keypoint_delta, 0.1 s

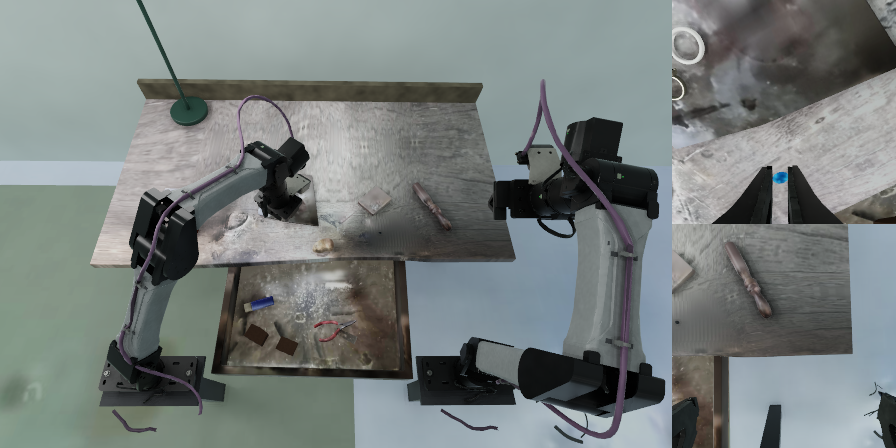R 358 579 356, 1 90 45, 100 -1 0, 90. L -125 816 459, 2 100 5, 83 1 -55, 8. Camera 877, 2 88 47, 100 -2 0

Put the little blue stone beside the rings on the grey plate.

R500500500500500500500500500 L490498529497499505504499499
